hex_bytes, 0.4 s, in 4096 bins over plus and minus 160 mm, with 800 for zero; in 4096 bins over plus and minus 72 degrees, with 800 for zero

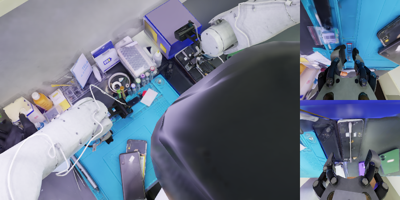R 179 847 424, -12 98 17, 81 0 59, 96. L -160 887 152, 0 100 0, 64 0 -77, 18. Camera 906, 0 95 30, 100 0 0

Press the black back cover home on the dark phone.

80080080080080080034380180775C7FF7FE7FBD2A
